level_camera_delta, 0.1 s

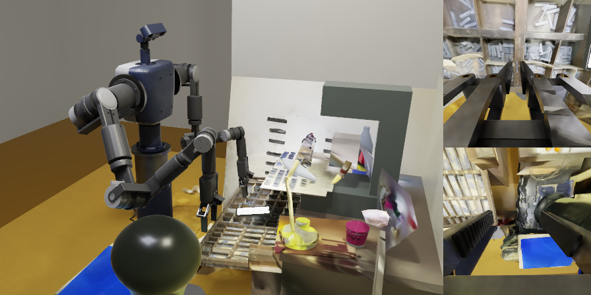R -43 764 1282, 0 100 -2, -37 -2 -93, 75. L 121 959 1928, 9 100 -3, -31 0 -95, 14. Camera 747, 0 34 94, 100 0 0

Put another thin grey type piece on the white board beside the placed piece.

R500500500 L500502500500500500499
